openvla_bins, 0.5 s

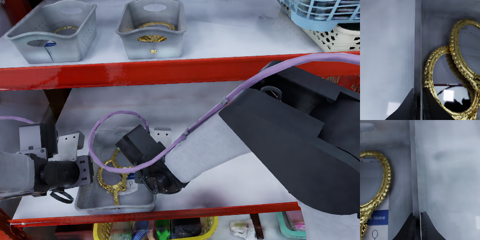R -63 121 639, -13 9 99, 99 5 13, 4. L -244 133 634, 12 14 98, 98 -19 -9, 4. Camera 566, -3 -74 -67

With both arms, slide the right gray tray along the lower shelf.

128 127 128 129 128 127 87 128 129 128 127 127 130 85
